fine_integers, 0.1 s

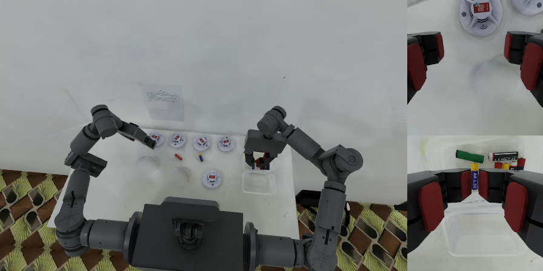R 479 -283 46, 0 1 -100, -6 -100 -1, 18. L 526 333 98, 28 -12 -95, -38 -93 1, 106. Camera -135 -40 1271, 53 4 -85, 9 -100 1
47878,-28310,4595,-31336,872,50,1822,52589,33325,9802,29846,-5844,4672,10600

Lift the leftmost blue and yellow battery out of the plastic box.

47967,-28286,3796,-31335,860,49,3336,52588,33321,9799,29839,-5831,4681,10599
